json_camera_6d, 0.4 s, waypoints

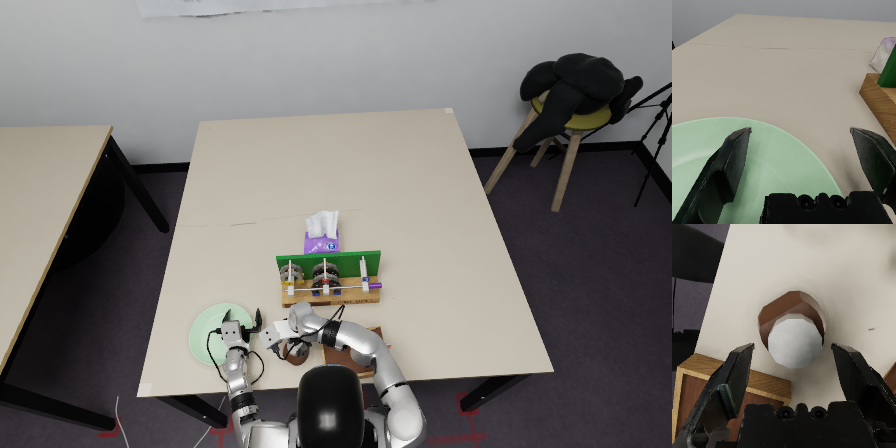R -115 334 1080, -17 65 74, -47 -72 51, 63. L -278 265 1167, -3 -73 69, 100 -8 -4, 82. Camera 1150, -1 -57 -82
{"right": {"position": [-0.115, 0.334, 1.080], "rotation": [-0.864, 0.261, -0.430, -0.472, -0.717, 0.513], "gripper": 0.063}, "left": {"position": [-0.278, 0.265, 1.167], "rotation": [-0.083, -0.681, -0.727, 0.996, -0.080, -0.039], "gripper": 0.082}}

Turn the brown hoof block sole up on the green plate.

{"right": {"position": [-0.115, 0.348, 1.102], "rotation": [-0.863, 0.266, -0.429, -0.475, -0.718, 0.509], "gripper": 0.062}, "left": {"position": [-0.278, 0.265, 1.167], "rotation": [-0.083, -0.681, -0.727, 0.996, -0.080, -0.039], "gripper": 0.082}}
